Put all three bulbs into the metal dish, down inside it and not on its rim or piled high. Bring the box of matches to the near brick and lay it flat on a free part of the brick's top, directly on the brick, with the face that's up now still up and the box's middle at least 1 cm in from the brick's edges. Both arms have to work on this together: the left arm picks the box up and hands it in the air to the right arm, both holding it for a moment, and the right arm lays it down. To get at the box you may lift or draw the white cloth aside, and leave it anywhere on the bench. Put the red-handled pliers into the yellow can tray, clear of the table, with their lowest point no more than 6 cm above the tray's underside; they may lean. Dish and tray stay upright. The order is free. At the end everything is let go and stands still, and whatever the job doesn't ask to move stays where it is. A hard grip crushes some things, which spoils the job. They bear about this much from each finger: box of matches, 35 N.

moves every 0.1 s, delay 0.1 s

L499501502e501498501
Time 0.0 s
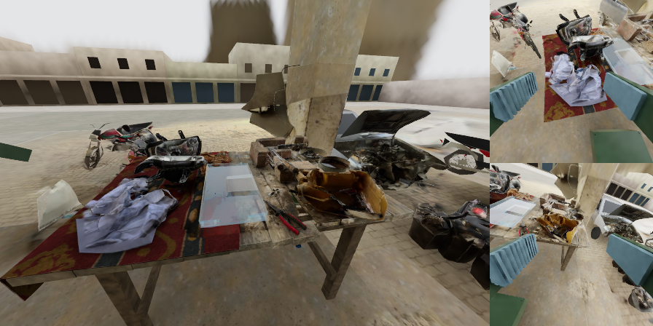C524 R616529282498537593596473512086e682550196 L383527320501561579600501497086e321513215 E500526

L498501506497500500500e502494504
L496504514493501499500e505487510
L493508522490501499500e507482516
L490513529487501499500e509478523
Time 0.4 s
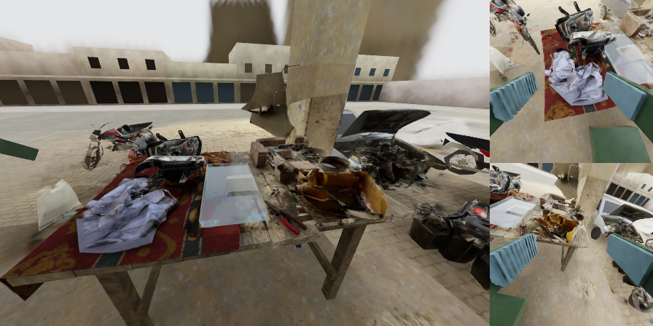C524 R616529282498537593596473512086e682550196 L380529326502568573600500496086e323508220 E500526

L488518536485501499500e512475530
L486524541484501499500e514474536
L484530545484501499500e515476543
L483535548484501499500e516479549
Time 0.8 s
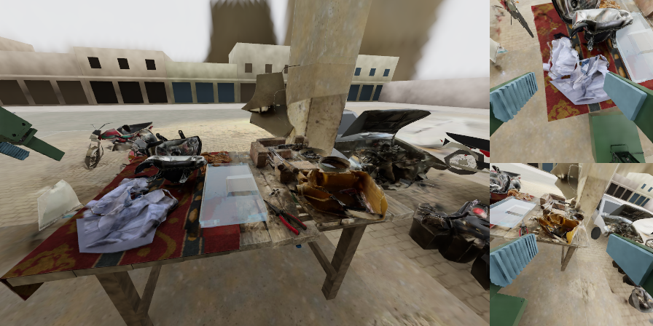C524 R616529282498537593596473512086e682550196 L374539343504583556600499495086e329498235 E500526

L482541549485501500500e518484555
L481547549486502500500e519489558
L482551547486502500500e519496561
L483553543487502501500e519502561
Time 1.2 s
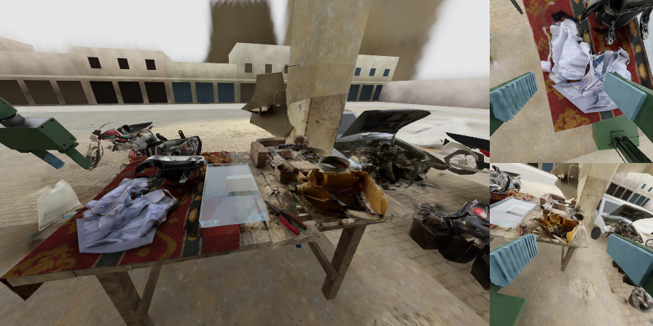C524 R616529282498537593596473512086e682550196 L365558364505593537600498493086e337494258 E500526

L485554539489503502500e518508557
L487552534491503502500e517512551
L489547528493503501500e515514544
L493539521495502501500e512514535
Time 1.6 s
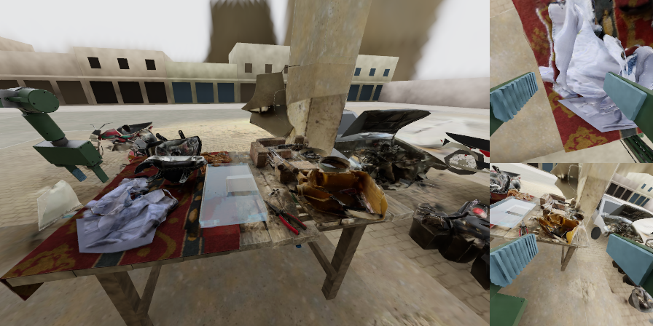C524 R616529282498537593596473512086e682550196 L359579379504597524599499488086e344497279 E500526

L495529515496501501500e509511526
L498517508e505507515
L500505503e502503505
L501499501
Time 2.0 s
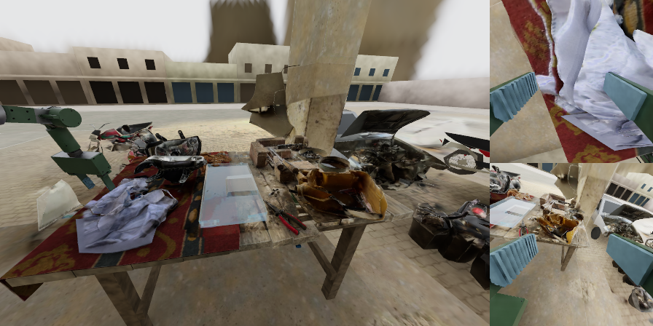C524 R616529282498537593596473512086e682550196 L357588383502598520599500487086e347501288 E500526

L502497500
L502497500
L501497501
L501497501
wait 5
L502504497500501500470
L503508494500501500470
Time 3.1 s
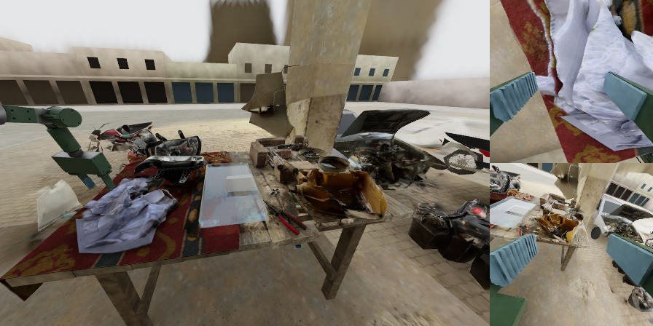C524 R616529282498537593596473512086e682550196 L358588383503598520599500486071e347501288 E500526

L502506496500500500485
L501506497
L502507496
L502507496
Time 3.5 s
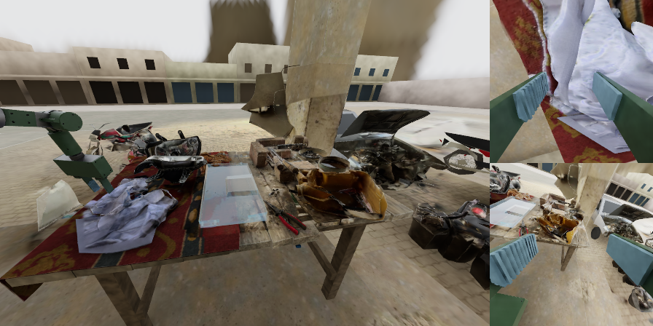C524 R616529282498537593596473512086e682550196 L359591381503598520599500486057e346500287 E500526

L501506498
L500507498
L500506499
L500505499
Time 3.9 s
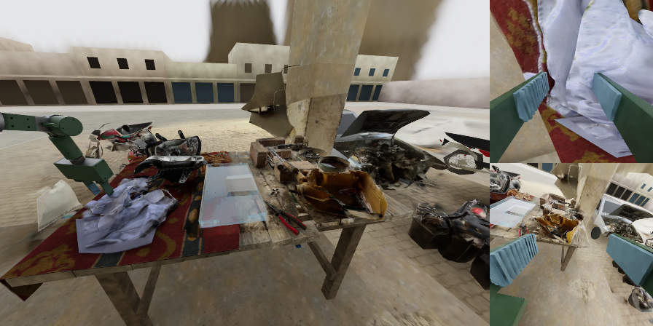C524 R616529282498537593596473512086e682550196 L359593380503598520599500486057e345501286 E500526

L500505499
L500505500
L500505500
L500505500
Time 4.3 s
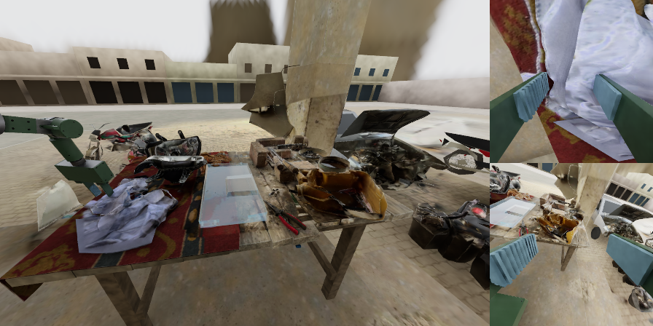C524 R616529282498537593596473512086e682550196 L359595380503598521599500486057e345501287 E500526

L500505500
L500504500
L500504500
L499504500
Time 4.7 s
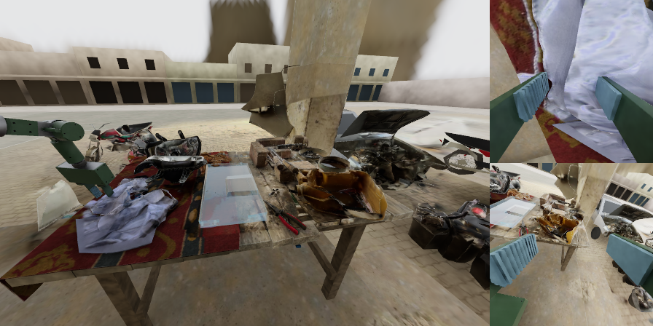C524 R616529282498537593596473512086e682550196 L359597380503598521599500486057e345502287 E500526

L499504500
L500504500
L500505500
L500505500
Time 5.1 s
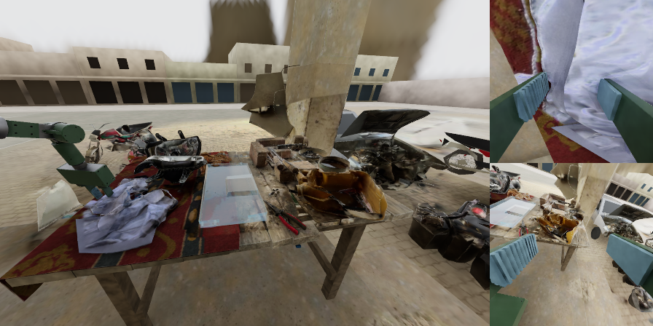C524 R616529282498537593596473512086e682550196 L359598380503598521599500486057e345502287 E500526

L500503500
hold
hold
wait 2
L500500500500500500460
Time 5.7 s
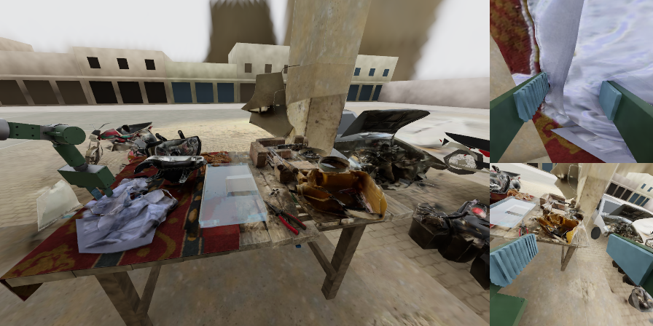C524 R616529282498537593596473512086e682550196 L359599380503598521599500486057e345502288 E500526

L500500500500500500460
L500500500500500500460
L500500500500501500465
L500500500500500500466
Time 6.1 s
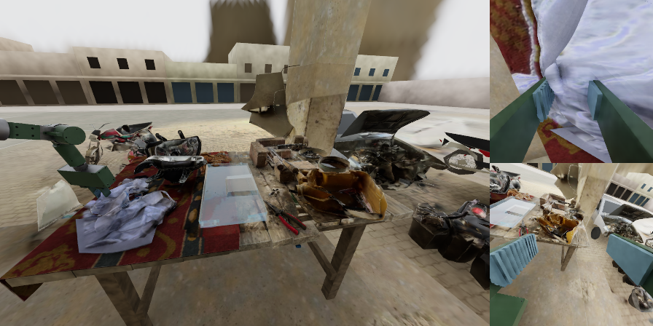C524 R616529282498537593596473512086e682550196 L359599380503598521599500487034e345502288 E500526

L500500500500500500467
L500500500500500500467
L499494500
L499488500
L499486499
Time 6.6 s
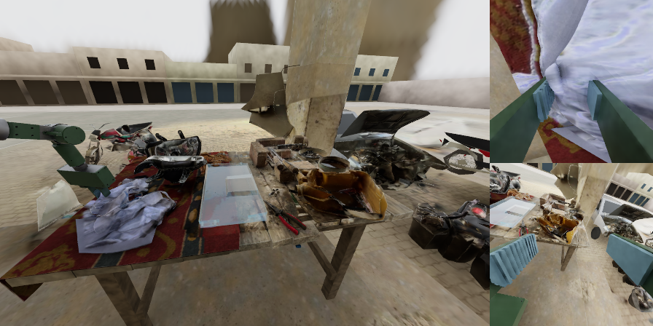C524 R616529282498537593596473512086e682550196 L359598380502598520599500486034e345502287 E500526

L499485500
L499485501
L499486500
L499486500
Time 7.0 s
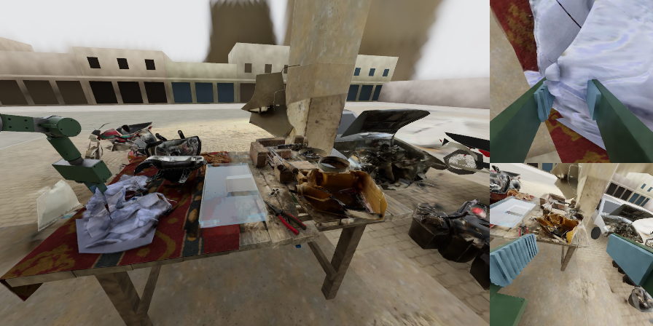C524 R616529282498537593596473512086e682550196 L358592380503598520599500487032e345501286 E500526

L499486500
L499492501500500500470
L500498500500500500472
L500500500500500500475
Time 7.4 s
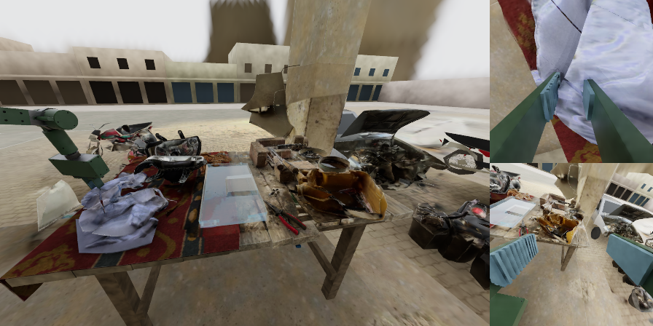C524 R616529282498537593596473512086e682550196 L358589380503598520599500486024e345500285 E500526

L500500500500499500476
L500500500500499500477
L500500500500500500477
L503499498500499500490e503496499
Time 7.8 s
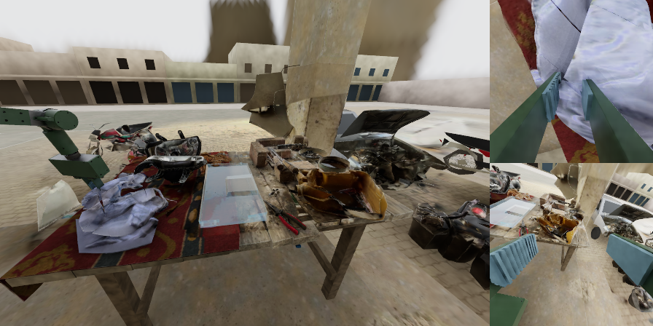C524 R616529282498537593596473512086e682550196 L358589380503598520599500486023e347498284 E500526

L509497492501496501490e512483494
L514495483502492503490e523468486
L514493472502487503490e532458477
L509492461503483503490e539453468
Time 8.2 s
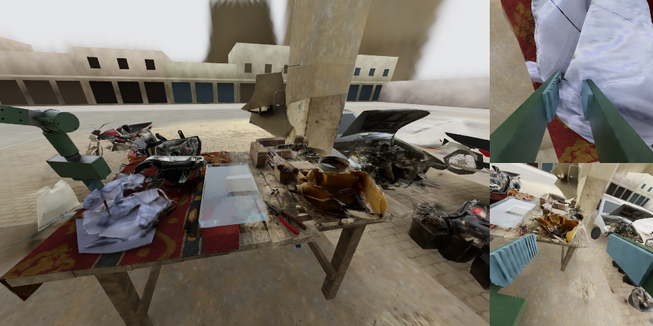C524 R616529282498537593596473512086e682550196 L363588373498598522600503498023e354488278 E500526

L501493452505479502490e542453459
L496493448506477500490e541458455
L493493450506477499490e537467457
L493494458505481498490e529477464
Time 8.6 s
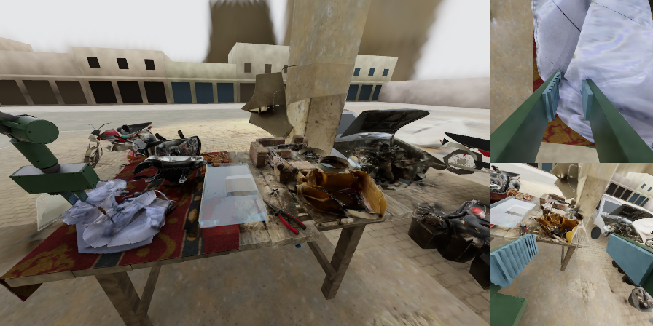C524 R616529282498537593596473512086e682550196 L362586351489596526595502531023e369473264 E500526

L495495474504488499490e518487477
L498497490502495500490e508495490
L500499498
hold
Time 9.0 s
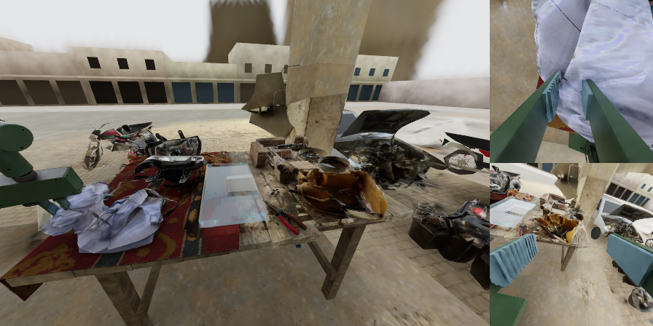C524 R616529282498537593596473512086e682550196 L361585344487595528591500541023e374468258 E500526

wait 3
L501513497497500498490e494504509
L503538489491500496490e488511525
L503544486490500496490e487513529
L502523492495500498490e493507514
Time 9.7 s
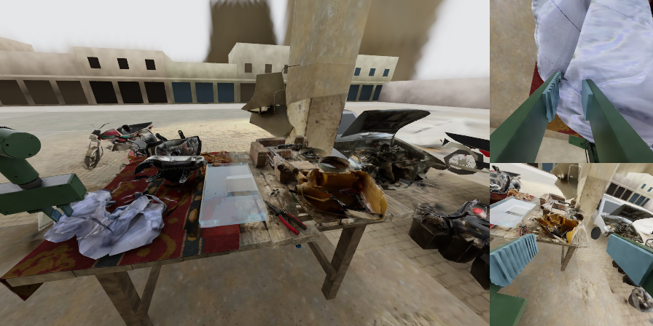C524 R616529282498537593596473512086e682550196 L362596341491598519591500541023e373470262 E500526

L501505497
hold
hold
hold
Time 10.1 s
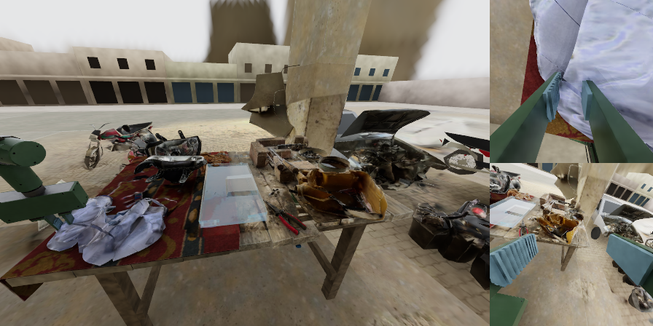C524 R616529282498537593596473512086e682550196 L362597341491598519591500541023e371471265 E500526

L500500500500500500526
L500500500500500500526
L500500500500500500518
hold
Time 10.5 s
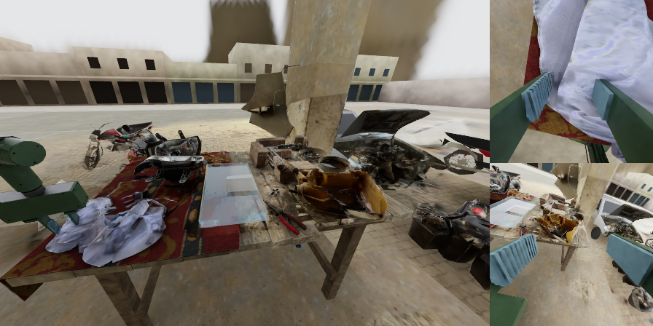C524 R616529282498537593596473512086e682550196 L362597341491598519591500541048e371471265 E500526

hold
hold
L500494500
L500489500
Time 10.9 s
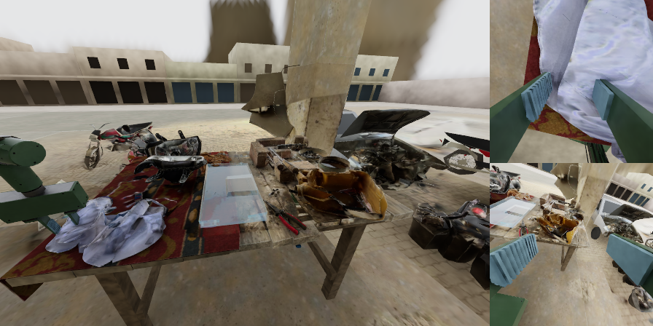C524 R616529282498537593596473512086e682550196 L362596340491598518591501541048e371471264 E500526

L500486500
L500486500
L500485501
L500485501
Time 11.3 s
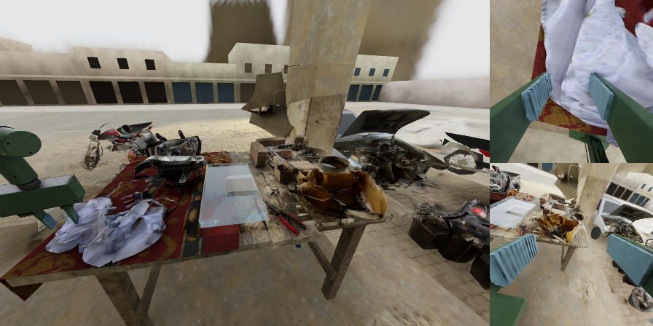C524 R616529282498537593596473512086e682550196 L362591340491598518591501541048e371470261 E500526

L500486500
L500487500
L500487500
L500486500
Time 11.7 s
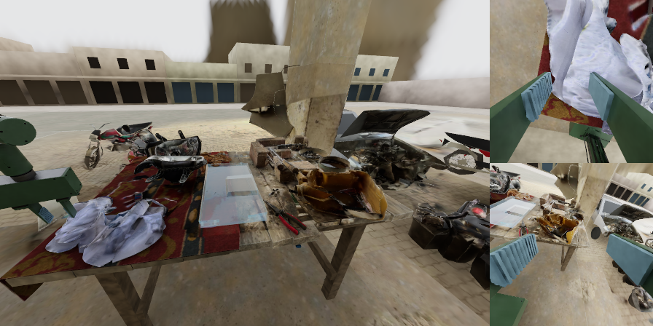C524 R616529282498537593596473512086e682550196 L361585340491598518591501541048e371469257 E500526

L500486500
L500485500
L501485500
L501486501
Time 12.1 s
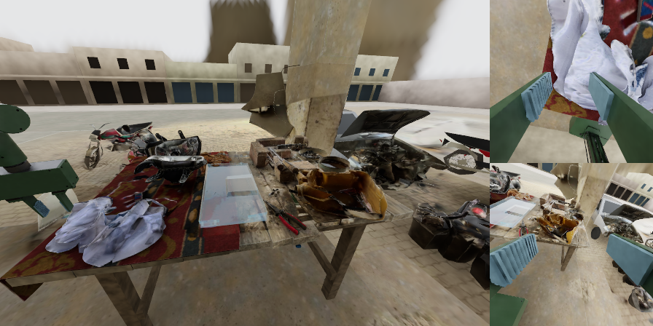C524 R616529282498537593596473512086e682550196 L362579340491598518591501541048e370469254 E500526

L500486501e494501493
L500487500e493502493
L500493500
hold
